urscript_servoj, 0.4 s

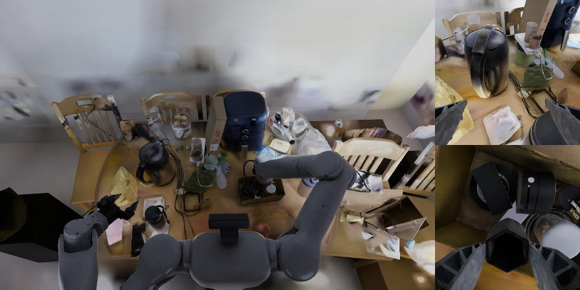R joints 24 -58 -59 -103 139 38 -22, 374 -169 93, 0 0 -100, 47 -88 0, 37. L joints -2 55 6 -127 -63 25 -46, 249 403 305, 75 -32 -57, -37 -93 3, 83. Camera -148 17 1300, 55 2 -83, -1 -100 -2
servoj([0.4265, -1.0146, -1.0274, -1.8030, 2.4337, 0.6653, -0.3852]) # right
rq_move(139) # right
servoj([-0.0401, 0.9647, 0.1000, -2.2137, -1.0993, 0.4295, -0.7949]) # left
rq_move(0) # left

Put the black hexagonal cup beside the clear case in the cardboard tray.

servoj([0.3903, -1.0450, -1.0485, -1.7765, 2.4200, 0.6293, -0.3583]) # right
rq_move(255) # right
